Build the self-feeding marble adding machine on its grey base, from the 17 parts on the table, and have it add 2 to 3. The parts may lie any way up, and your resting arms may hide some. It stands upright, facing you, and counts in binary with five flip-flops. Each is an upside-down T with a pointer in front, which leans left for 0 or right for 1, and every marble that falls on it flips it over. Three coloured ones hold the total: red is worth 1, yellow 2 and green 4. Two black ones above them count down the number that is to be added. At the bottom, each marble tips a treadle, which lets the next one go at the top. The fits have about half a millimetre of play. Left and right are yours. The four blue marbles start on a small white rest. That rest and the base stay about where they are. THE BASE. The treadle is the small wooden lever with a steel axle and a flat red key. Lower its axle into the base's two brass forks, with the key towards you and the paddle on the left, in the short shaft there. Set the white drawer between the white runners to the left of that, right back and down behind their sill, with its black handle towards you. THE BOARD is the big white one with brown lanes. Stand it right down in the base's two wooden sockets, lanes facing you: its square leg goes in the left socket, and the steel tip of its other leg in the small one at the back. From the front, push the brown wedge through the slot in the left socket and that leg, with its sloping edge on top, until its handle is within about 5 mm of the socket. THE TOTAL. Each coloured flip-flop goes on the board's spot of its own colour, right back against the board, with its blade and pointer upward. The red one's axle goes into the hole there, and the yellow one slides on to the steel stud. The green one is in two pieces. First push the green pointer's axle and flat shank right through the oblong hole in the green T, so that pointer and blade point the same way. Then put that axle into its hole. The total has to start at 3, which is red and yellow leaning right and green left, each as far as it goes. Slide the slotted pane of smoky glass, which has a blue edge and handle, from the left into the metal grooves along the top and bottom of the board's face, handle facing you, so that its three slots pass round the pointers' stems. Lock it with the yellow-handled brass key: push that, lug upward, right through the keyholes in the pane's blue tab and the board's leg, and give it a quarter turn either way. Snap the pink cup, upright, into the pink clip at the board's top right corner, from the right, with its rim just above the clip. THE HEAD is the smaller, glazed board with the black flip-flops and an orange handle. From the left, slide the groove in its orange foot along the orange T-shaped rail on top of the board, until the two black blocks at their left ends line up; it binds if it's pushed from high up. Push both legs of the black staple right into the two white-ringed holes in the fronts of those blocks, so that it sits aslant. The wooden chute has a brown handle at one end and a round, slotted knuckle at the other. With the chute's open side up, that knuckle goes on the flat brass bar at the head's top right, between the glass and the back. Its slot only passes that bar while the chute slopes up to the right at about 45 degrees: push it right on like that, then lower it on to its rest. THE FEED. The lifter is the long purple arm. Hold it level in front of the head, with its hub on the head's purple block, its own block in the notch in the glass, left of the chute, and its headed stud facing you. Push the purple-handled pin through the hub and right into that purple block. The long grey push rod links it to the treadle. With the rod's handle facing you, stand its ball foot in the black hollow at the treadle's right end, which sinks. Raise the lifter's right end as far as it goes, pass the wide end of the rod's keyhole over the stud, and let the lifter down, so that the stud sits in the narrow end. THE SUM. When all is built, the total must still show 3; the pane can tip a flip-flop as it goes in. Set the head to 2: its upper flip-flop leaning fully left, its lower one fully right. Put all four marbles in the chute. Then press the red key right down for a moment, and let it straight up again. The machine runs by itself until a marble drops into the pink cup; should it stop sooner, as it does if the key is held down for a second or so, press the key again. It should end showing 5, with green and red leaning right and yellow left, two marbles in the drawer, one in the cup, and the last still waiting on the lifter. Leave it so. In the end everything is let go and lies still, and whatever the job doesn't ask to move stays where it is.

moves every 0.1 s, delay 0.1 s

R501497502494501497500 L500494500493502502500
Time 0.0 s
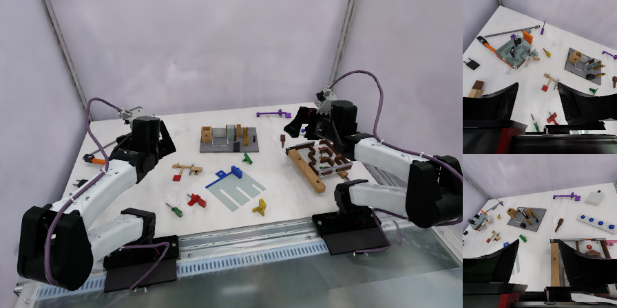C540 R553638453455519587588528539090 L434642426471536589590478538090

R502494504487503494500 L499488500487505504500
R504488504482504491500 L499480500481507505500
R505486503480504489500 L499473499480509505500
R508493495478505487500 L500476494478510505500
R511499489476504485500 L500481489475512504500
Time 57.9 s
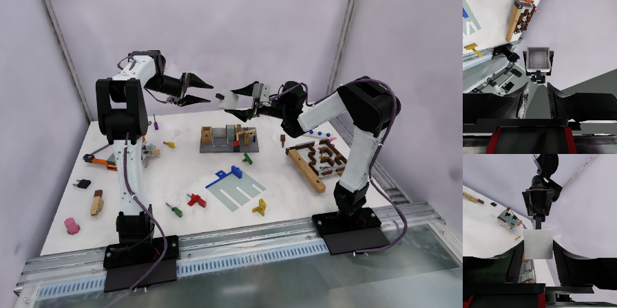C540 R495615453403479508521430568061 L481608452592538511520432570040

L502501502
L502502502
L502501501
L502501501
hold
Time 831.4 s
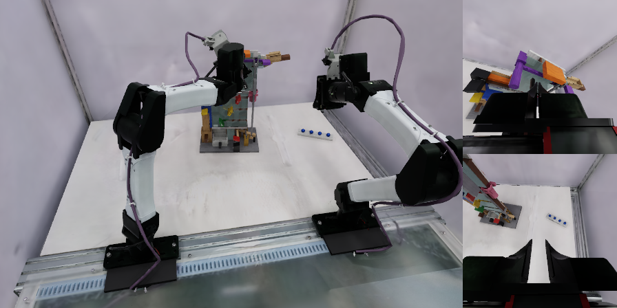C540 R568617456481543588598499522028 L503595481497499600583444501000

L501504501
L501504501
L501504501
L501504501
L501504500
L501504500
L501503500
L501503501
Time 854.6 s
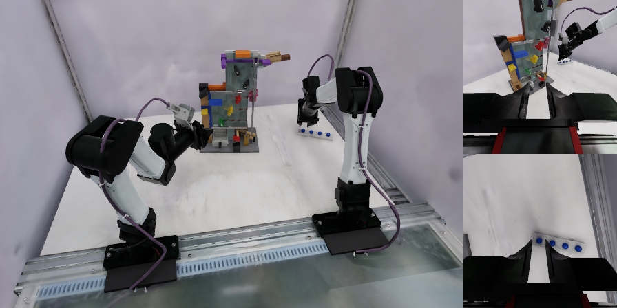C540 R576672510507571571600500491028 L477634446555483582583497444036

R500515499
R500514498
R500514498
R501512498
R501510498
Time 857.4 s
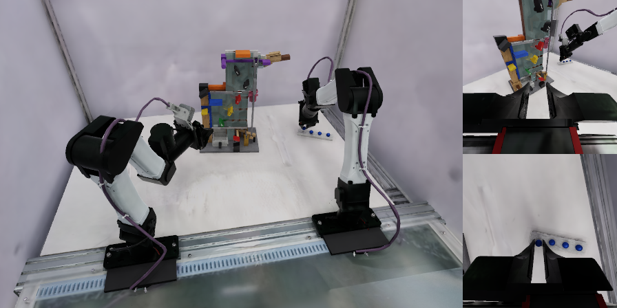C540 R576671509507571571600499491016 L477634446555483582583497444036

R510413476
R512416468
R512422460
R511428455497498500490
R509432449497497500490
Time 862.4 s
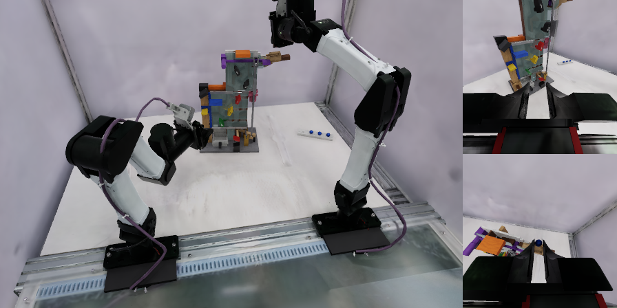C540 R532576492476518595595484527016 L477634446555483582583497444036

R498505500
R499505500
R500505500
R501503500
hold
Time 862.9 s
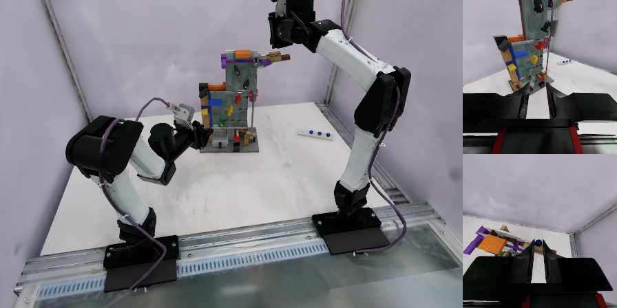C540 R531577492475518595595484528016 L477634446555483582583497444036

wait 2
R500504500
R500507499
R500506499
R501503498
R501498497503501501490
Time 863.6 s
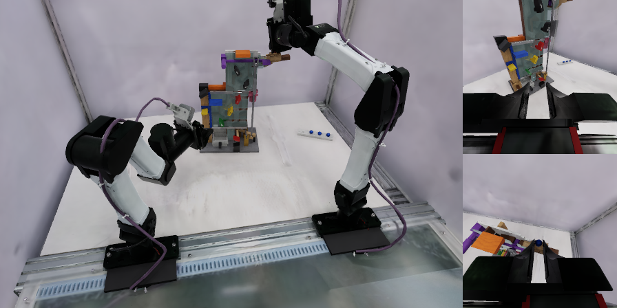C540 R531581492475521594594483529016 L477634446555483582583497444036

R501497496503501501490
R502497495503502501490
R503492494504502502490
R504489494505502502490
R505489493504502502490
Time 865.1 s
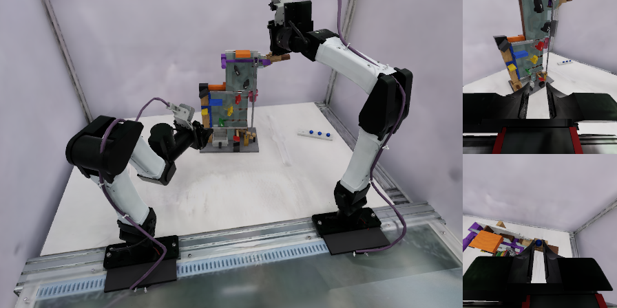C540 R532582491477518596595484526016 L477634446555483582583497444036

R499502501
R499502501
R499502501
R499502501
R499502501
R499502501
R499502501
R499502501
R499502501
R499502501
R499502501
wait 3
R500501501499500500514
R500501501499500500513
R500501501499500500512
hold
hold
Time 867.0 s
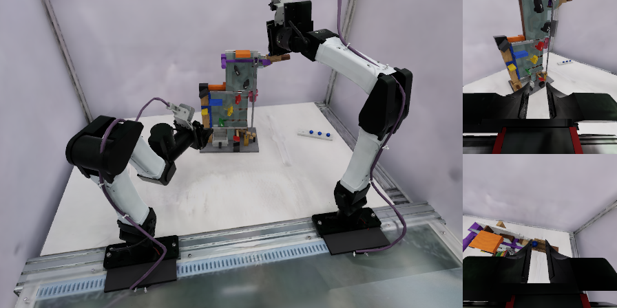C540 R532582491477518596595484526028 L477634446555483582583497444036

hold
hold
R500498499
R500498499
hold
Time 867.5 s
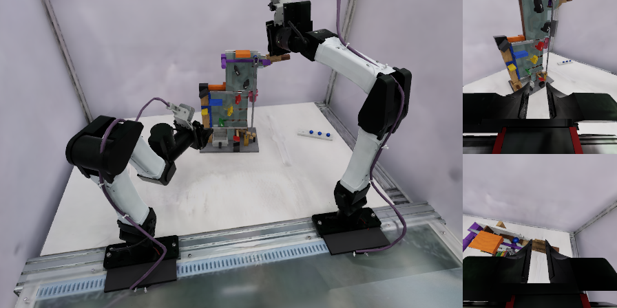C540 R531582492477518596595484526028 L477634446555483582583497444036

hold
R500502499
R500502500
hold
hold
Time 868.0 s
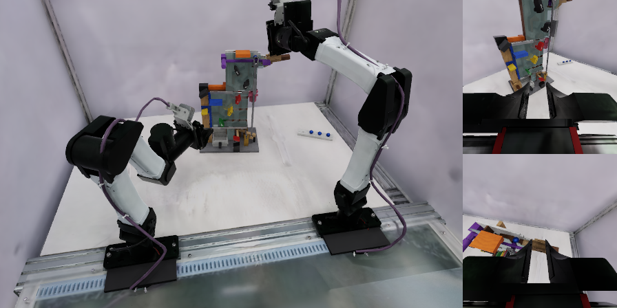C540 R531582492477518595595483526028 L477634446555483582583497444036

hold
R499491496499500500500
R498482493498501499500
R500466481
R500456468498501501500
R505455455
R510457449497503499500
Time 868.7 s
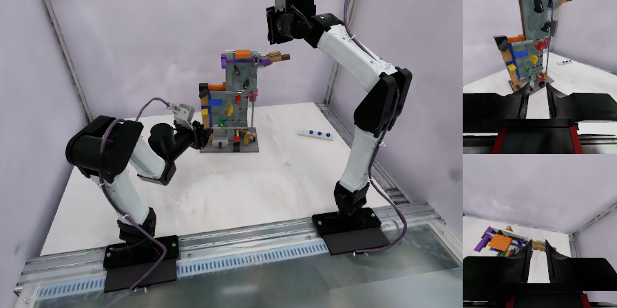C540 R530569486474517595595485528028 L477634446555483582583497444036

R518466446496504497500
R522475446494504495500
R526507469489505490500
R527533493485505486500
R524554510482505483500
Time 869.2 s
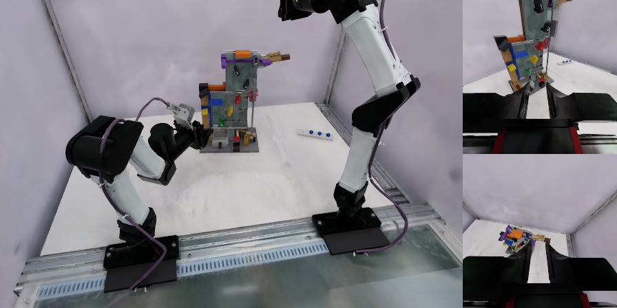C540 R535551468474516595595485528028 L477634446555483582583497444036

R521558521484504485500
R516551526487502489500
R512541524491500493500
R515529520494500496500
R515527519496500498500
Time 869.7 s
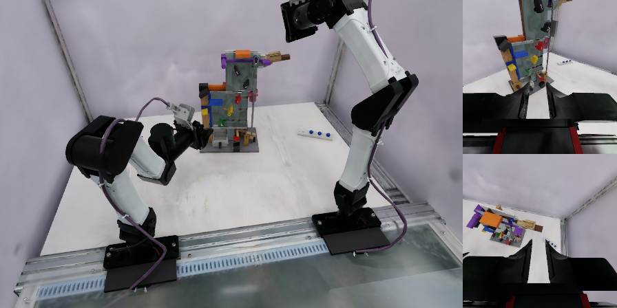C540 R543572477484538591594477526028 L477634446555483582583497444036

R516527518496500498500
R519527516496500498500
R521524514497500499500
R519518511498500500500
R520519509498500500500
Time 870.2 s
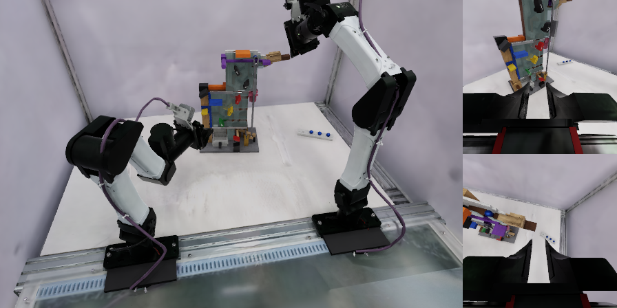C540 R551588485489551586594476526028 L477634446555483582583497444036

R521520508498500501500
R518518507498499501500
R520521505497500501500
R520521505498500501500
R522527505496500501500
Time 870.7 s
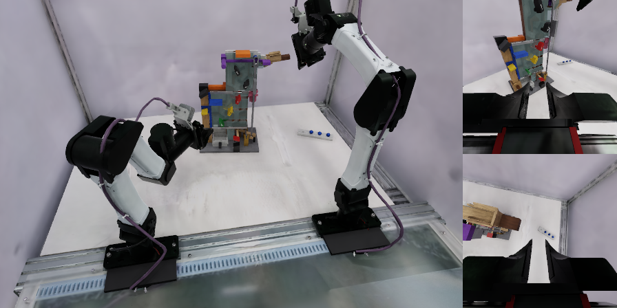C540 R559598488491558581594479525028 L477634446555483582583497444036

R516518503
R516516502499499501500
R516519502499499501500
R521528501496500501500
R526531499495501502500
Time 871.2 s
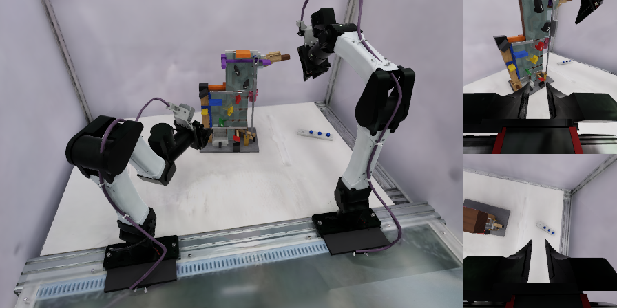C540 R567612489493566574595482525028 L477634446555483582583497444036

R526529498496501503500
R524531497496500503500
R515519497
R514518495499499503500
R515519494499499503500
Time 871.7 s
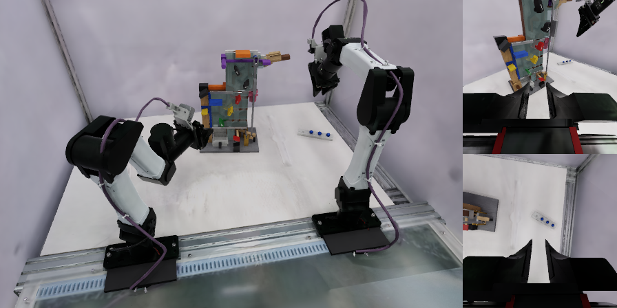C540 R577625488494574567597488522028 L477634446555483582583497444036

R520527491497500504500
R517519492498500503500
R514517493499500503500
R510517494499499503500
R512525491497499504500
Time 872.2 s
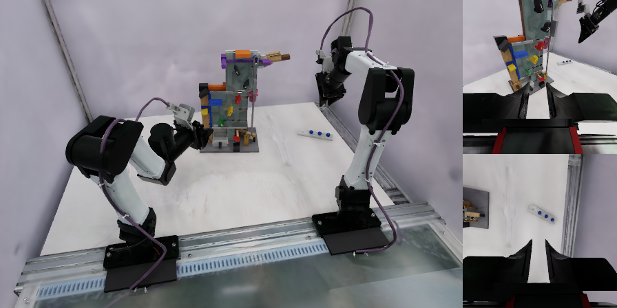C540 R584634486493578562598493519028 L477634446555483582583497444036

R516530489496500504500
R513533501497501504500
R506536514497501505500
R501538525498501505500
R500532521498501504500
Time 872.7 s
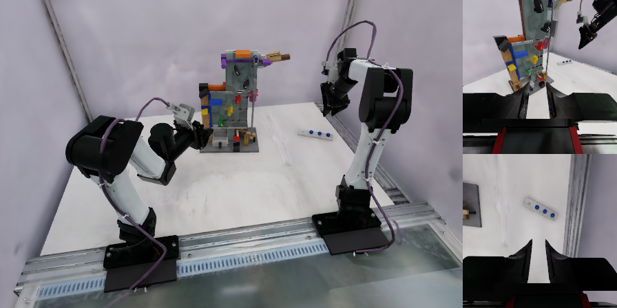C540 R589647486491582556599500517028 L477634446555483582583497444036

R496524526501501502500
R493515533505501500500
R491515542507500498500
R492511536506500498500
R492514531505500498500
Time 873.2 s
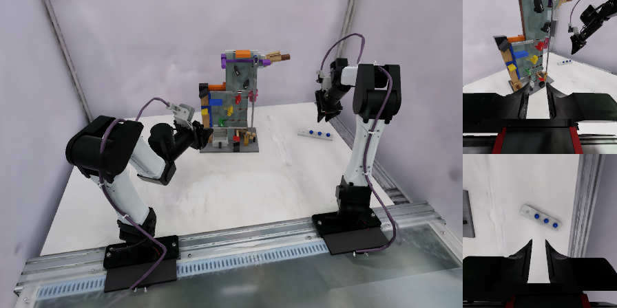C540 R587657495490583555599501516028 L477634446555483582583497444036

R495512526504501499500
R496512526504502499500
R495513523504502499500
R495511519503501499500
R496506515503501499500
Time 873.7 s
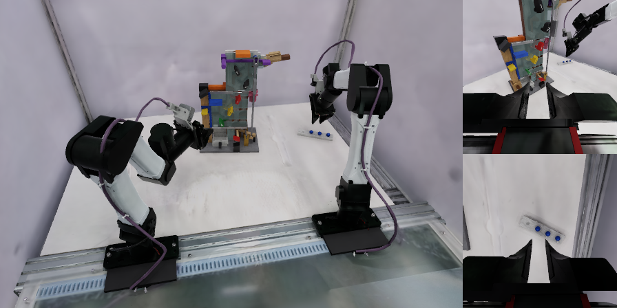C540 R585665503490583555599501516028 L477634446555483582583497444036

R497503513503501499500
R497503511503501499500
R497505509
R496506509
R496507509502499499500
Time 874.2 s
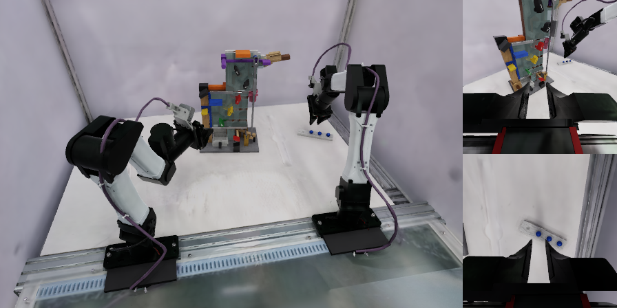C540 R584667505490582556599501516028 L477634446555483582583497444036

R497506508
R497503507
R498500506
R498498506
R498497506
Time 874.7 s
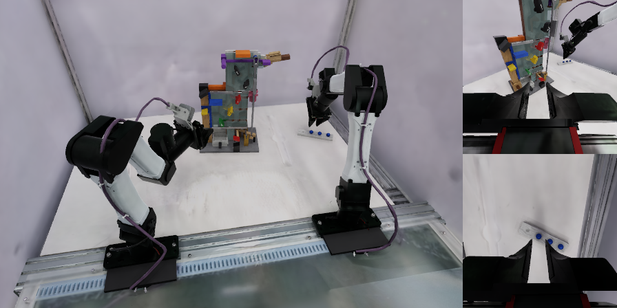C540 R584670506490582556599501517028 L477634446555483582583497444036

R498498505
R498498504
R499499503
hold
hold
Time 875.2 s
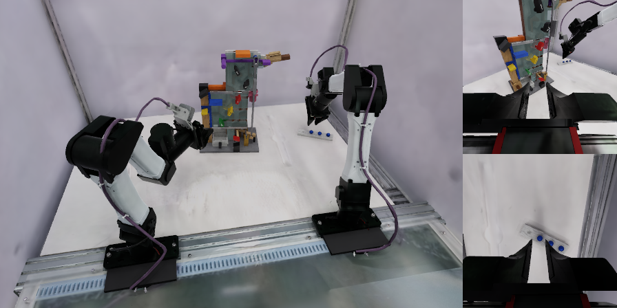C540 R583669507490581557598500517028 L477634446555483582583497444036

hold
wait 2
R501506499
R502512499
R502512499
R502516496
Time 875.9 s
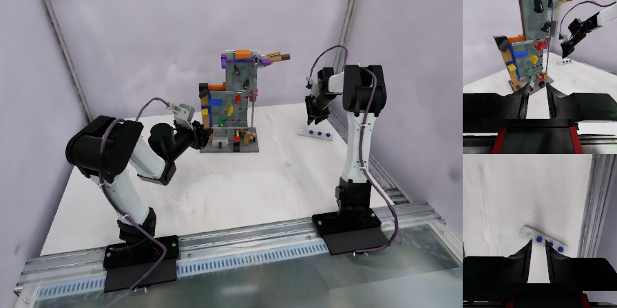C540 R583669508490581558599500517028 L477634446555483582583497444036

R502519493
R502520492
R502519492
R502518492
R502517492
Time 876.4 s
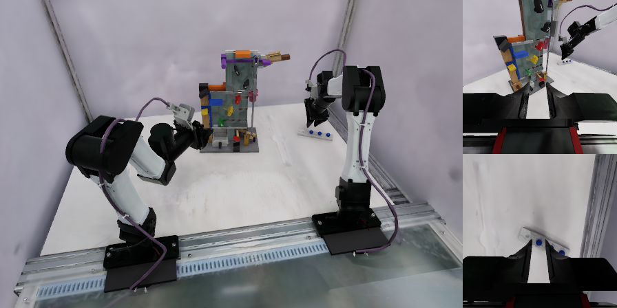C540 R583673509490580559599500517028 L477634446555483582583497444036

R502516492
R503516492
R503516491
R502514491
R502512491
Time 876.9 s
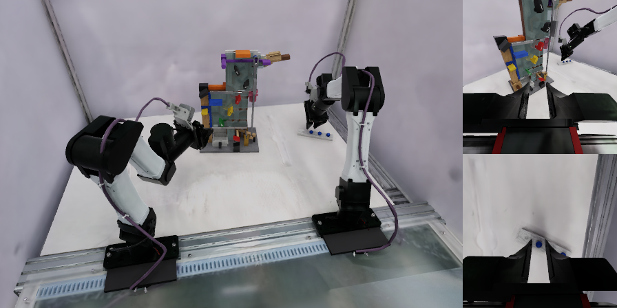C540 R583675509490580559599500517028 L477634446555483582583497444036

R503511491
R503510491
R502510491497501500500
R503510491497501500500
R502509492497500500500
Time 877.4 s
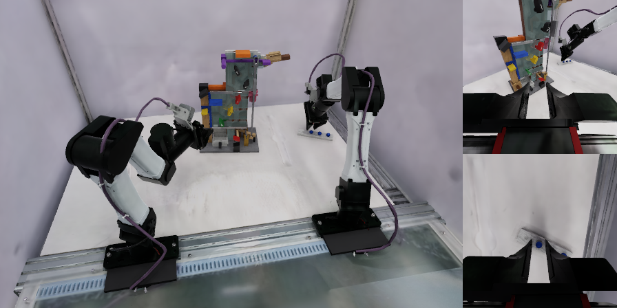C540 R583677508490580559599500517028 L477634446555483582583497444036

R502505495
R501502498
hold
hold
hold
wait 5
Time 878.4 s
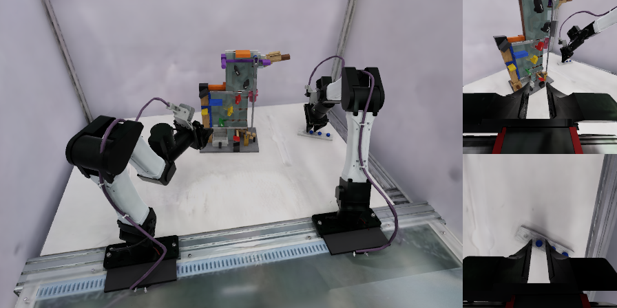C540 R584678507490581558598500517028 L477634446555483582583497444036

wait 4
R500500499500501500472
R500501499499501500472
R500501499499501500483
R500501499499500500485
R500500499500500500485
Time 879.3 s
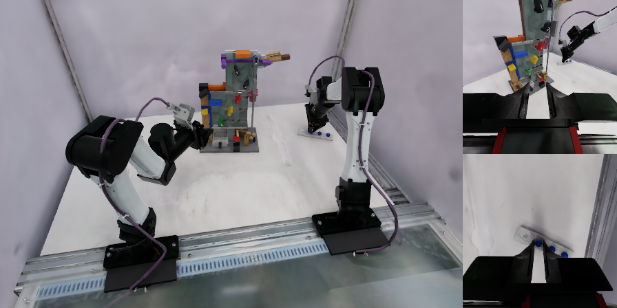C540 R584678507490581558598500517016 L477634446555483582583497444036

R499500499500500500485
R501483500501500500490
R503466501503500500490
R504453499
R505441497503499501490
R507423492505499501490
R508410490507498500490
R504424492507497501490
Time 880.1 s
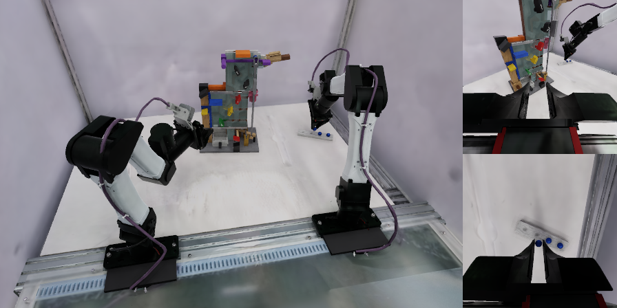C540 R586669504491584554599500516016 L477634446555483582583497444036

R502425485506497501490
R502430477504497501490
R502427466502497501490
R503418462504497501490
R501431472506497501490
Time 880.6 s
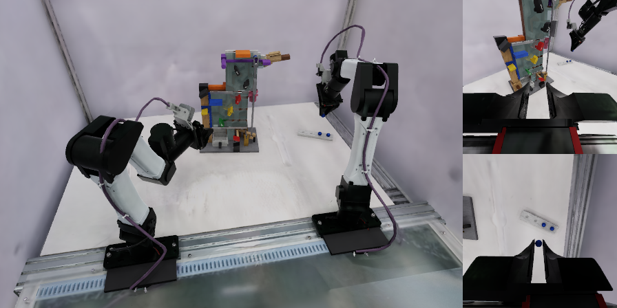C540 R590646495492583555599499516016 L477634446555483582583497444036

R498434469506497501490
R495439464505496501490
R485434464507495498490
R476423468512495494490
R478435480513495495490
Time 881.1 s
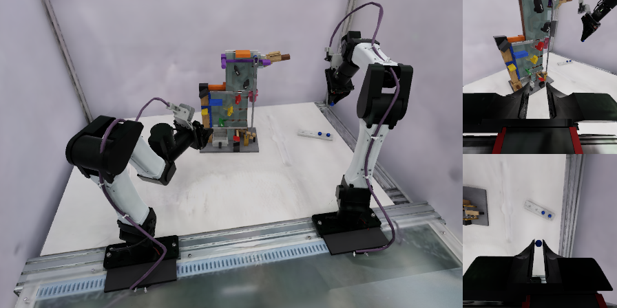C540 R589629485492582557599498517016 L477634446555483582583497444036

R475444493515496495490
R479457502515498497490
R478460509516498496490
R473454513520498497490
R463439517526497498490
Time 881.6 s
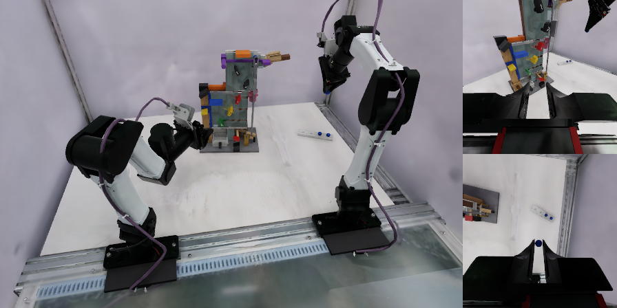C540 R580617482492577564597490523016 L477634446555483582583497444036

R455426518532497499490
R465432515529498500490
R466430511529499503490
R468429508529500504490
R464428506529500505490
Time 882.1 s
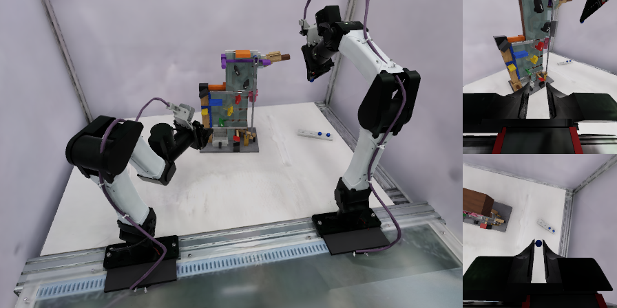C540 R565605485489564576594482528016 L477634446555483582583497444036

R459426503529498507490
R465426499528499509490
R471426497527501510490
R468423493528500512490
R463419490529500514490
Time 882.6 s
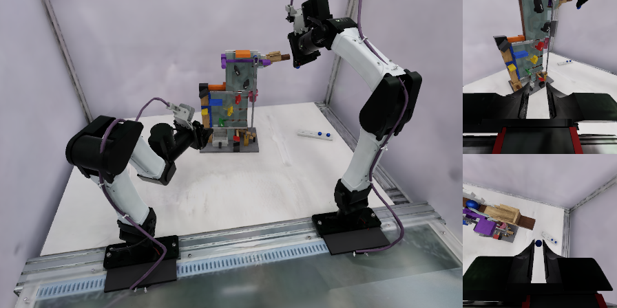C540 R550593485484548586593478530016 L477634446555483582583497444036

R474430492525500513490
R476440501522501513490
R480450509519502513490
R477457512517502512490
R474462513516500512490
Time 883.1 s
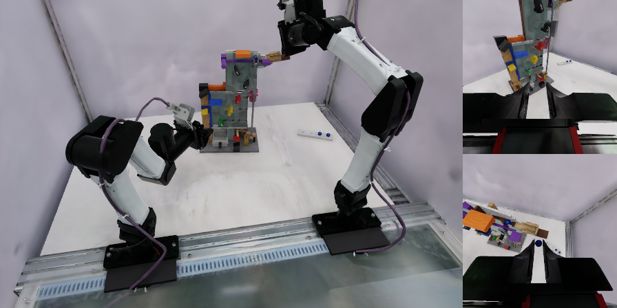C540 R539581484478531592594480529016 L477634446555483582583497444036

R478468512513500510490
R486473512511500509490
R491475511510501508490
R493475511510500508490
R494477510509500507490
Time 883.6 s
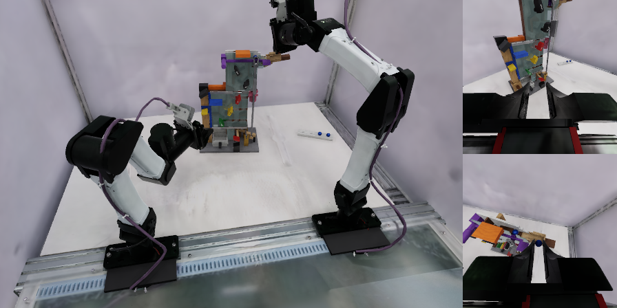C540 R533581488476527593594481529016 L477634446555483582583497444036

R495479510509500507490
R494481510508499506490
R495482510508499506490
R496484509507499505490
R496484507507499505490
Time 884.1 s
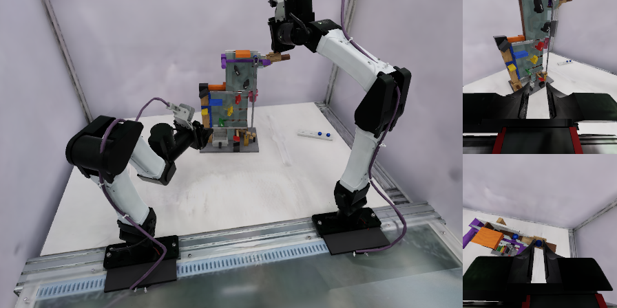C540 R532581490477525594594482528016 L477634446555483582583497444036

R496483505507499505490
R496483504506499505490
R496483503506499504490
R496484503506499504490
R497484503506499504490
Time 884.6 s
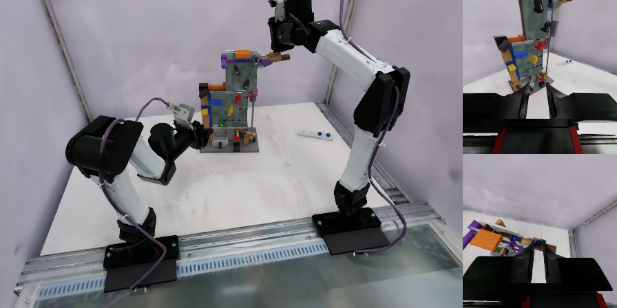C540 R532581491477524594594482528016 L477634446555483582583497444036

R497485502505499504490
R498489500503499502490
R500493499
R501495499
R501496499
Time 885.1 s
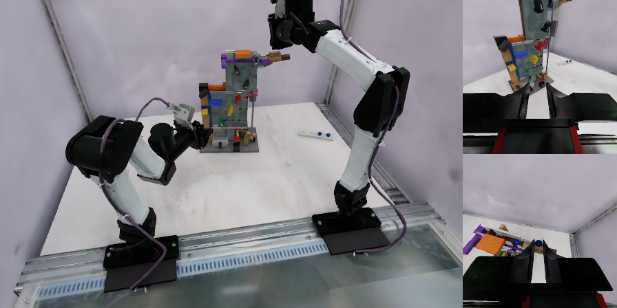C540 R531578492475520595595484528016 L477634446555483582583497444036

R501496499
R501498499
hold
hold
hold
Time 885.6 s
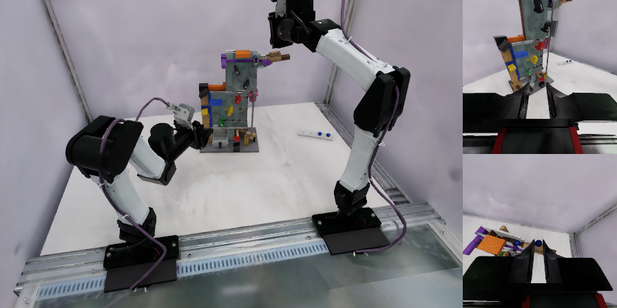C540 R531577492475519595595484528016 L477634446555483582583497444036

hold
R500504499
R500507499
R500510499
R500513499
R501512498
R501509497
R502505496
R502501496503501501490
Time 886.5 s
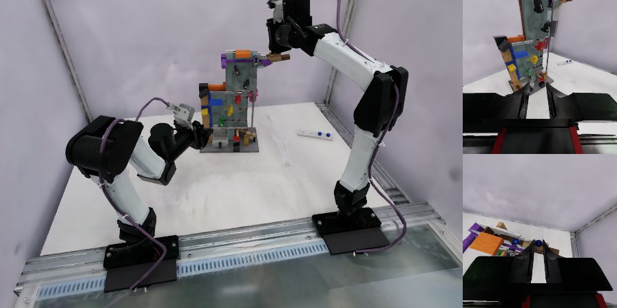C540 R531582493475521594594483529016 L477634446555483582583497444036

R502499495503501501490
R502496496503501501490
R502496495
R503496495
R503497495
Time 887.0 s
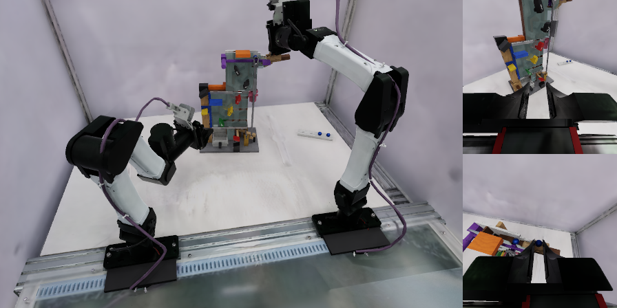C540 R531583493475520595594484528016 L477634446555483582583497444036

R504497496
R503497498
R501500499
R500503500
R499504501
